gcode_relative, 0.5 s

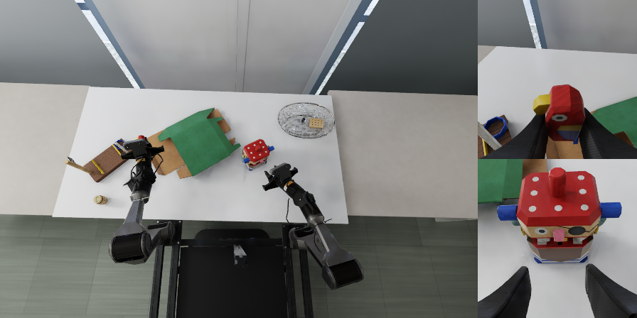R 268 -164 173, 64 41 -65, 52 -85 -2, 45. L 365 402 223, 86 33 -40, 30 -94 -14, 26. Camera 0 0 1108, 32 -2 -95, 3 -100 3

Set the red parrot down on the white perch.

T1 G91 G1 X0.0 Y0.0 Z0.0 A0.0 B0.0 C0.0 S44.6
T2 G91 G1 X-31.3 Y46.6 Z-9.7 A-5.2 B0.3 C12.6 S14.6
